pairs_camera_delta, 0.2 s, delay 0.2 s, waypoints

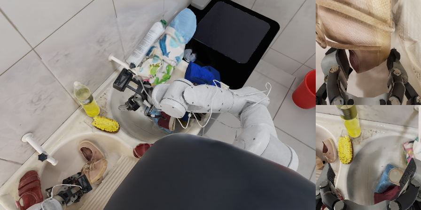R -115 -40 778, -72 -8 69, 44 -82 36, 120. L -341 344 924, 24 -19 95, 47 88 6, 65. Camera 892, 0 -41 -91

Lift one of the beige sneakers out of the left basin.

R: position x=+0 y=+0 z=+0 rotation rx=-0.1 ry=+0.0 rz=+0.0 | L: position x=+19 y=+3 z=-59 rotation rx=+5.3 ry=+7.3 rz=+6.7 grip=-41
